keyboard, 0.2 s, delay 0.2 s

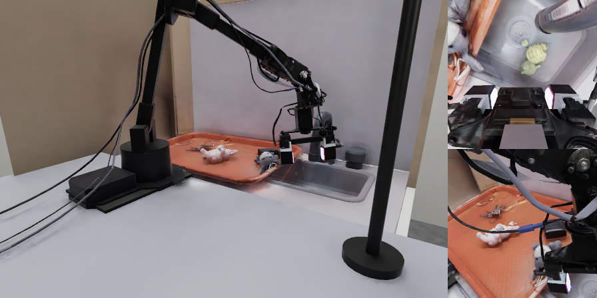R 176 195 586, 12 99 -12, 99 -13 -7, 56. Camera 257, 0 29 96, 100 1 0

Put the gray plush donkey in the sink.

> a20 r3 w13 i1 q2 l1
